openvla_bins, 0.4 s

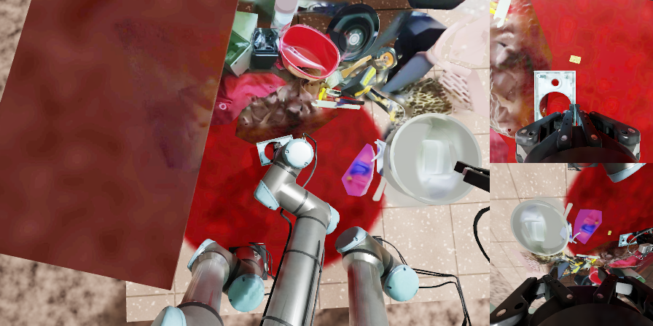R 548 2 493, -4 -41 91, -100 5 -2, 87. L 129 -7 825, -2 6 100, 23 97 -6, 8. Camera 896, 1 -6 -100

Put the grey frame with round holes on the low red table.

128 128 128 128 128 128 254 102 124 72 128 128 128 0
